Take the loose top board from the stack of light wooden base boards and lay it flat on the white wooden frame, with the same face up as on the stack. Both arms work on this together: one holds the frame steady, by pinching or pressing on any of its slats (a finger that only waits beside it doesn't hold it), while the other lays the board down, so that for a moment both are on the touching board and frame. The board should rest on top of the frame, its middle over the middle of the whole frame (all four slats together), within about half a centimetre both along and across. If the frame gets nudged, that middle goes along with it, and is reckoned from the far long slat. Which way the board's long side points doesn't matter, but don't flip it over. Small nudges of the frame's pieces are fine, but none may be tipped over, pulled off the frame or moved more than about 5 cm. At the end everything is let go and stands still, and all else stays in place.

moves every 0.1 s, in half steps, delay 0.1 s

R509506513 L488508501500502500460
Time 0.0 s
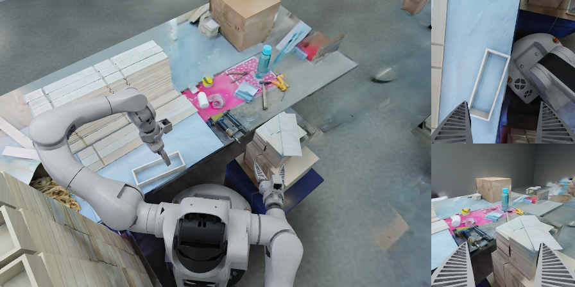C561 R570773374507537593600501492119e532733216 L439773381504600497566495425118e393645340

R519510528 L476516504500504500460
R533518549496500500500 L460528504500506500460
R543522564494498501500 L450538503498508500467e479520490
R555526587490496501500 L438552500498510500475e475524487
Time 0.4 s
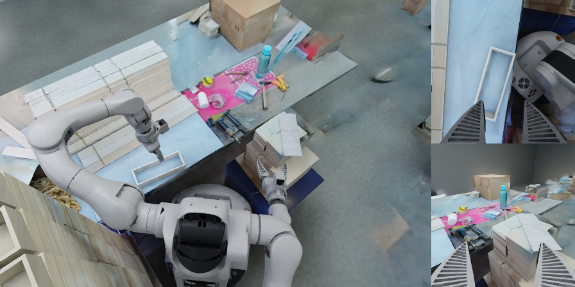C561 R575776380507540591600501492119e536744224 L432777383503600497563496423057e389650339

R562530600484496502500 L435552515502514500495
R567524608484496500500 L437560510500514498500
R567520610484496500500 L436570502498512498500
R569524610484496500500 L442574504500512498500e490518497
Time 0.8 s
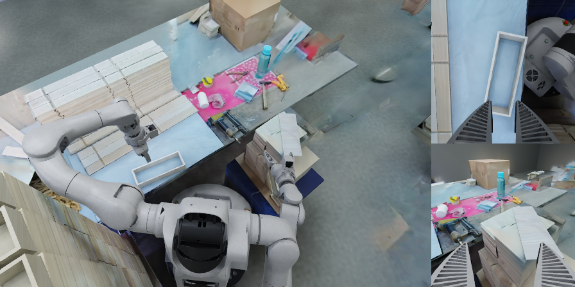C561 R587785397505551586600501494119e551767254 L417789386502600497556497417040e383656337

R571524607484496500500 L447572509500512498500e498512504
R575524607482496500500 L447564528504514500500
R573524605482496500500e601474641 L447574515502514500500
R564520596484496500500 L456574506500512500500
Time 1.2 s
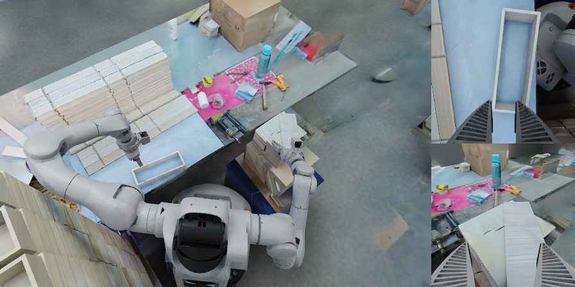C561 R600793417502563578600501497119e570771284 L405804388501600497548497412040e382661337

R567516584486500497500 L464568506500510500500
R549510565488498499500 L472558499498508500500e491544507
R537506552492498501500 L478548496498508500500e488542503
R526502536 L487536491
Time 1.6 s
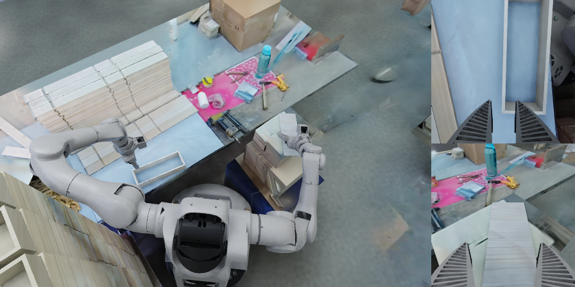C561 R611798432501570571600501498119e582764303 L398816390501600497541497409040e381667340

R515500525498500500500 L493524495
R505498514e519486510 L496510500
R501496506e516490502 L498504502
R506496501
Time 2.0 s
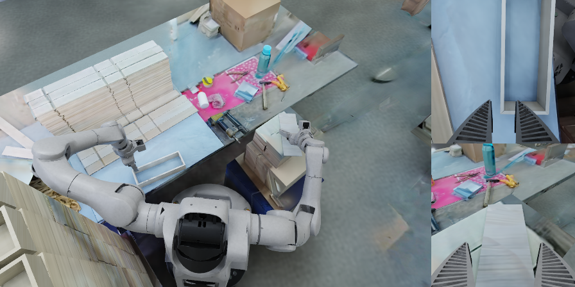C561 R613799435500572570600502498119e586761307 L396820389501600496540496409040e380671340

hold
hold
L498500504
hold
hold
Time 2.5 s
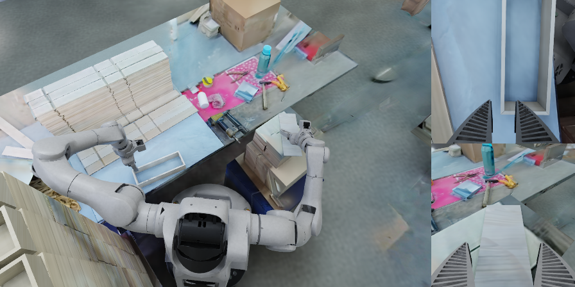C561 R614798436500572570600501498119e586761307 L396820389501600496540496409040e380671341

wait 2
R501512506 L500514502
R499522510 L500530502
R501526510 L501538494
R503526508 L501540490
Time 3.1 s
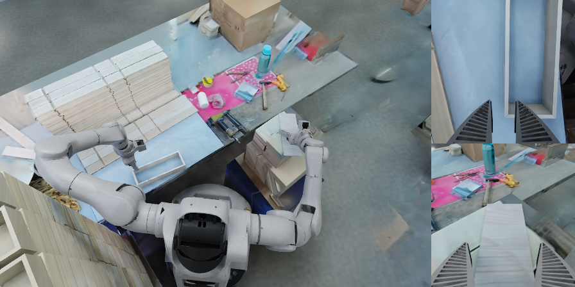C561 R613801437500572570600501499119e586761307 L396823391501600498540498408040e381672342

R502522504 L501532490e499524508
R502520500e509498491 L501528490e498522504
R502516496e511498489 L497522486
R506512495 L497514490
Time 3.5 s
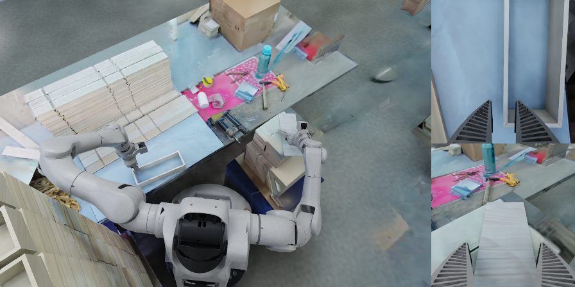C561 R613804438500571570600502498119e586761306 L396829390501600497540497408040e382676344

R502508496498500500495 L502504498500500500495
R500506496498500500495 L502502498500500500495
R500504498500500500492 L502502498500500500492
R500504498500500500492 L502500496500500500492
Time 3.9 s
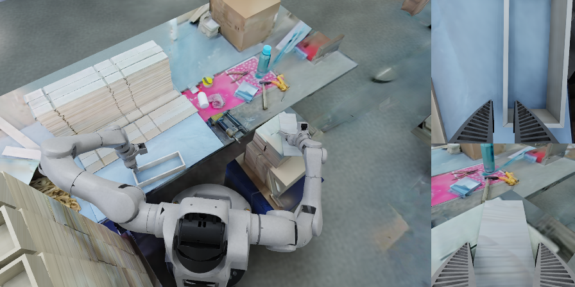C561 R614805438500571570600501498113e587761306 L396830390500600497540497408035e382677345

R500504498500500500492 L502500496498500500492
R500502498500500500492 L500500498500500500492
R500502498500500500492 L500500498500500500492
R498502498500500500492 L500500498500500500492
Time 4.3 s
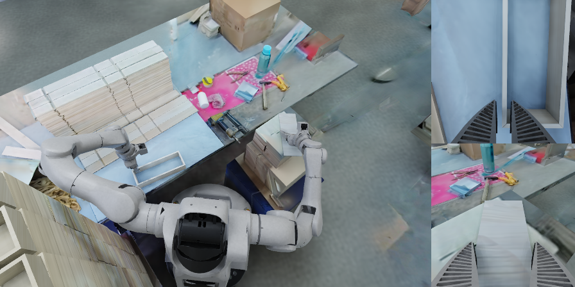C561 R614805438501571570600501498100e587761306 L396830390501600497540497408022e382677345

R498502498498500500492 L500500500500500500492
R500502498498500500492 L500500500500500500492
R500504498498500500492 L500500500500500500494
R500504498500500500495 L500500500500500500495
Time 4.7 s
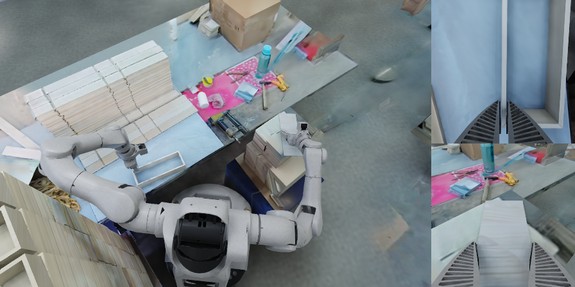C561 R614805438501571570600501498094e587761306 L396830390501600497540497408009e382677345

R500502498500500500506 L500500500500500500495
L500500500500500500495
L500500500500500500495
L500500500500500500506
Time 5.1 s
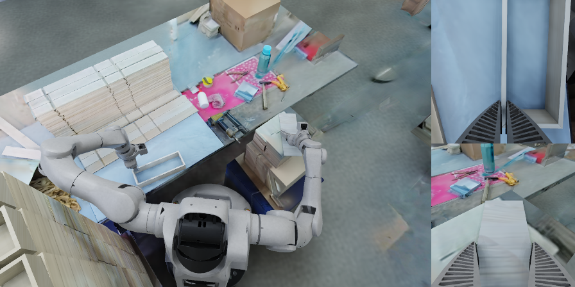C561 R614805438501571570600501498094e587761305 L396830390501600497540497408007e382677345

hold
hold
hold
hold
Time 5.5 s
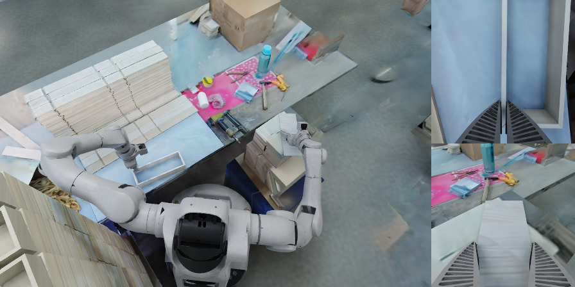C561 R614805438501571570600501498094e587761306 L396830390501600497540497408007e382677345

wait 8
R498494498
R496484498
R480468502
R467454509
R436450519
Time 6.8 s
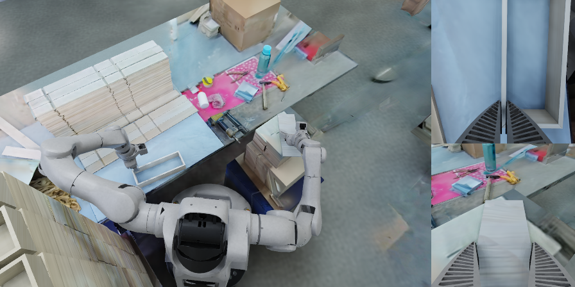C561 R611803437500572569600501498094e586761307 L396830390501600497540497408007e382677345

R409456519e492496521
R377466518502492502500
R379472512502490498500
R374478511502486498500
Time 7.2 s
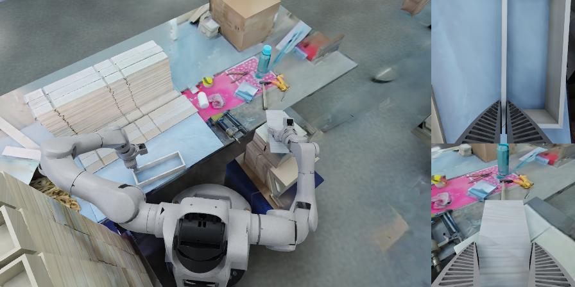C561 R590798439498572569600502501094e583762310 L396830390501600497540497408007e382677345

R374484509502486498500
R372488505504486498500
R367490501504486500500
R363494496502486502500
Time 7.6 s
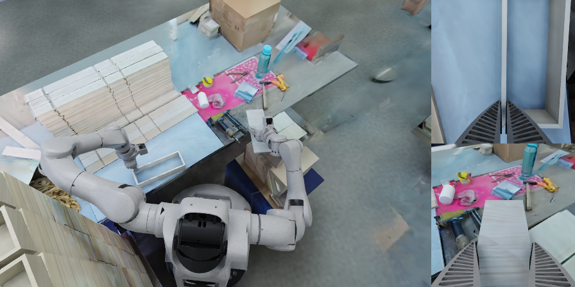C561 R564797439492572568599501511094e577763312 L396830390501600497540497408007e382677345

R367496495502486502500
R368496491502486502500
R368498487502486500500e468506505
R366498483502486500500e474504505
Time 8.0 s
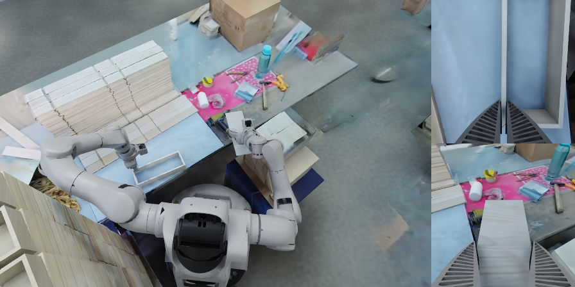C561 R537800436484573567598501522094e568766313 L396830390501600497540497408007e382677345

R376498486504488502500
R376500482504488502500
R375502476504488502500
R373502473502488502500
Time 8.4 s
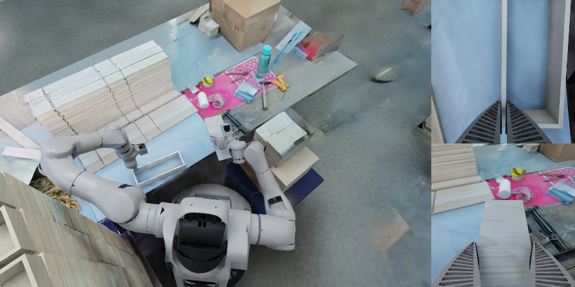C561 R510802430478572565595501532094e561767312 L396830390501600497540497408007e382677345

R372504471502488502500e460502502
R374506467502488502500e464500502
R382506468502488500500
R384508464502488500500
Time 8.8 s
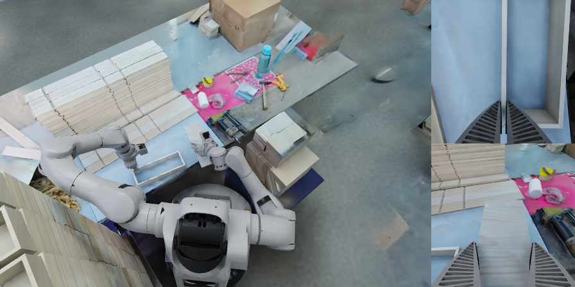C561 R484806422471572562591501541094e552768311 L396830390501600497540497408007e382677345

R379508460502488502500
R383510456502488502500
R383512454502488502500
R384516449502486502500e443498476
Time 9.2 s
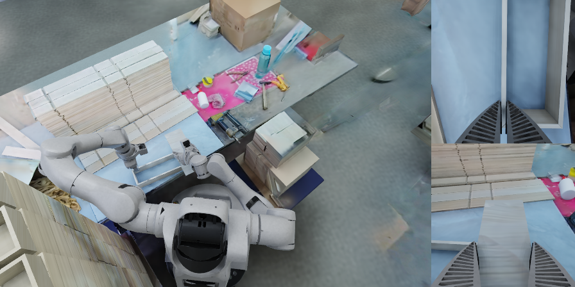C561 R460810411465572560587501550094e543768309 L396830389501600497540497408007e382677345

R386520447502486502500e443496472
R393528438498488502500
R410528447498492502500
R434526464
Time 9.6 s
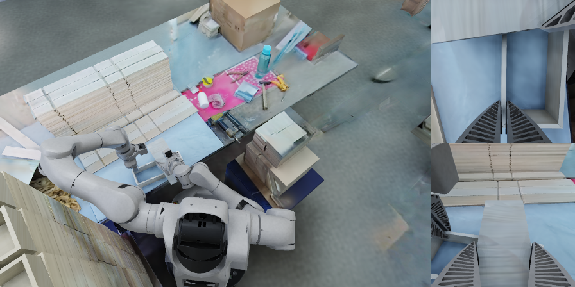C561 R438815400460572556582501557094e534768304 L396830389501600497540497408007e382677345

R451524473
R468518485e475498476
R479512492e480498478
R489506495
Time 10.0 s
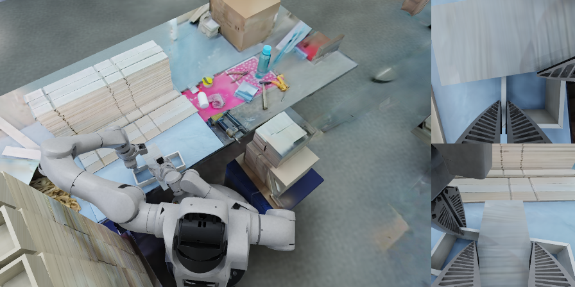C561 R430820395459572556581501558094e529767301 L396830389501600497540497408007e382677345

hold
R501496506
R501496508
R503498506
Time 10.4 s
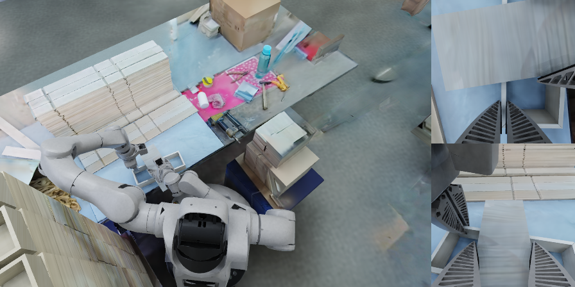C561 R429821394459572556581501558094e528767300 L396830389501600497540497408007e382677345

R502498504
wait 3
R500508500
R502516498
R502522496
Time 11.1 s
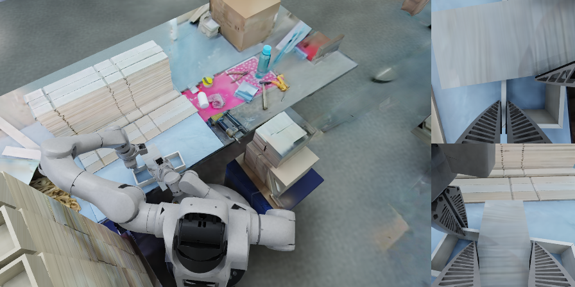C561 R429821395459571556582502558094e528767300 L396830389501600497540497408007e382677345

R499520492
R499516494
R497514494
R497512494e495500488
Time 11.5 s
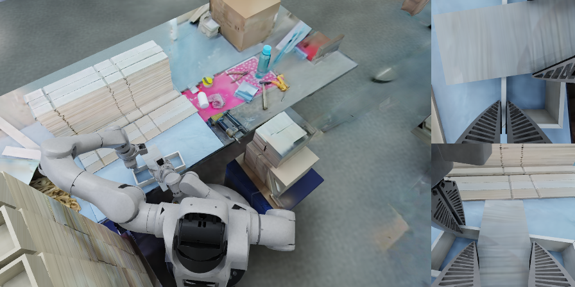C561 R429824395459572557582502558094e529767300 L396830389501600497540497408007e382677345

R497510494e493500487
R497508490
R499506492
R499506494
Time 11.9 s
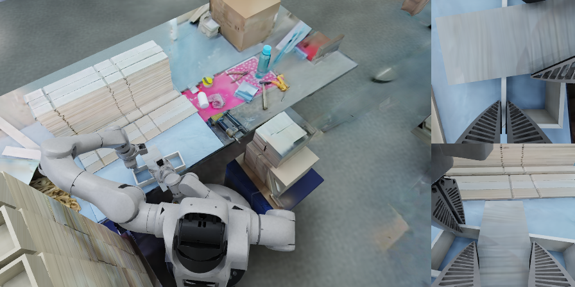C561 R429824395459571557582501558094e528767298 L396830389501600497540497408007e382677345

R499506494
R499506494
R499506494
R500504496
R502504496
R502504496
R500504496
R500504496
R500504496
R502504496
R502504496
R500504496
R500504496
R500504496500500500526 L500500500500500500529
R502504496500500500526 L500500500500500500529
R500500500500500500516 L500500500500500500518
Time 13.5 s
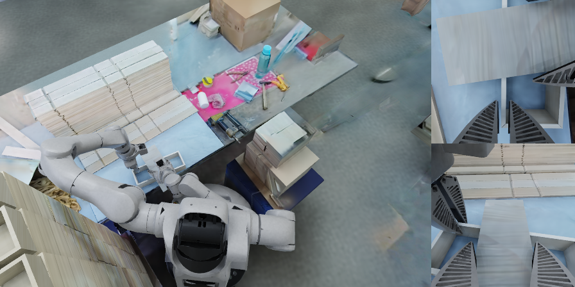C561 R429825394459572556582501558110e528767298 L396830389501600497540497408025e382677345

R498498502
R498496502
R498496502
R498496502
R498490500 L500494500
R498486500 L500488500
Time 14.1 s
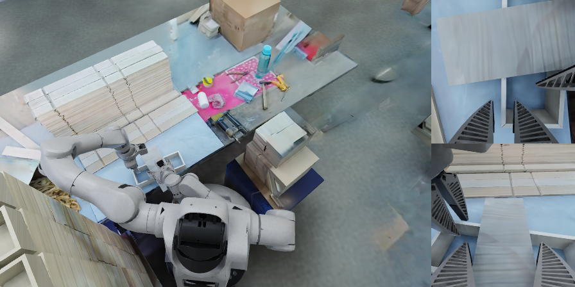C561 R429825394459572556582501558119e528768298 L396830390501600497540497408034e381676344

R502472498 L498474500
R506464497 L498464502
R513454487 L501452506
R520450476 L501446506
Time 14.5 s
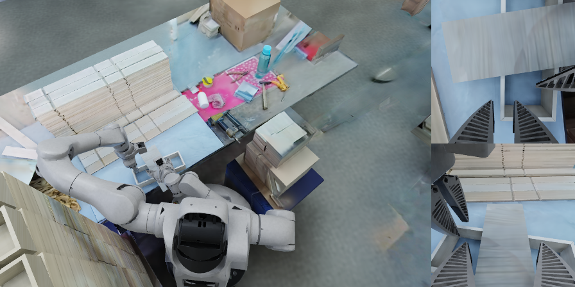C561 R429819393459571557581501558119e527767297 L396825389501600496540496408034e380674342

R518462476 L501456508
R516476480 L501466510
R511490489 L498482504
R508500497e493500489 L498494504e493506493
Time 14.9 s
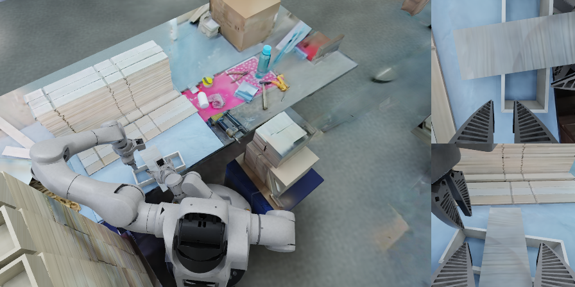C561 R432812389458571556581501558119e527768294 L396817389501600497540497408034e379671338

R506504501 L498500500e495508494
L499504494
L499502494
L500502496
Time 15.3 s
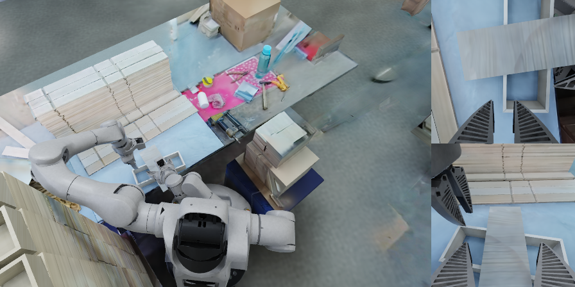C561 R432812389459571556581501558119e526768293 L396817390501600497540497408034e378672337

hold
hold
hold
hold
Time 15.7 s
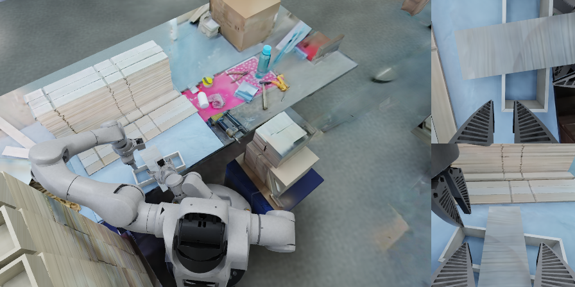C561 R432812389459572556581501558119e526768293 L396817389501600497540497408034e378672337

hold
hold
hold
hold
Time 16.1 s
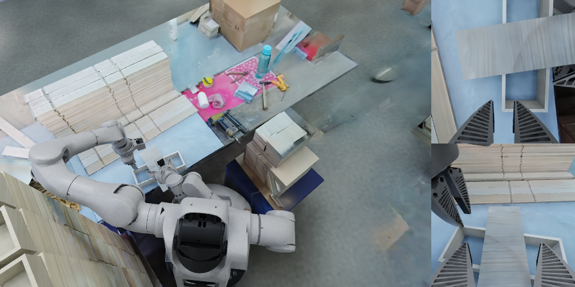C561 R432812389459572556582501558119e526768293 L396817390501600497540497408034e378672337

hold
hold
hold
hold
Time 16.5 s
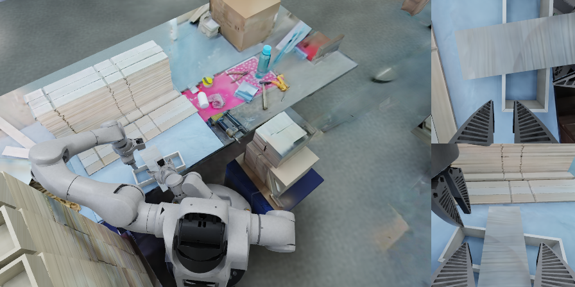C561 R432812389459572556582501558119e526768293 L396817390501600497540497408034e378672337

done
